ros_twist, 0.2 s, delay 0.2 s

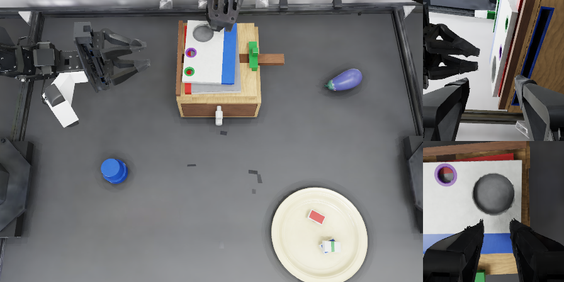R 284 3 152, 2 24 -97, 99 -11 -1, 23. L 220 138 138, 10 -99 -8, -16 7 -99, 41. Camera -116 8 679, 30 1 -95, -1 -100 -1

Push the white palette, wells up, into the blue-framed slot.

right_twist: {linear: {x: -0.003, y: 0.001, z: 0.001}, angular: {x: -0.02, y: 0.01, z: 0.00}}
right_gripper: {position: 0.022}
left_twist: {linear: {x: 0.026, y: -0.005, z: -0.026}, angular: {x: -0.06, y: -0.19, z: -0.16}}
left_gripper: {position: 0.034}
